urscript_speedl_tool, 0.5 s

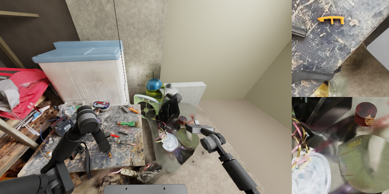R 388 681 484, -1 66 75, 100 4 -2, 86. L -251 591 272, 0 100 1, 69 1 -72, 86. Base. Head 0 37. Camera 754, 0 62 79, 100 0 0

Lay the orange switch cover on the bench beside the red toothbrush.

speedl(in_tool([0.000, 0.000, 0.000, 0.00, 0.00, 0.00]), a=5) # right
rq_move(0) # right
speedl(in_tool([0.000, 0.000, 0.000, 0.00, 0.00, 0.00]), a=5) # left
rq_move(0) # left
set_base([0.050, 0.001, -0.044])
set_head([0.00, 0.00])
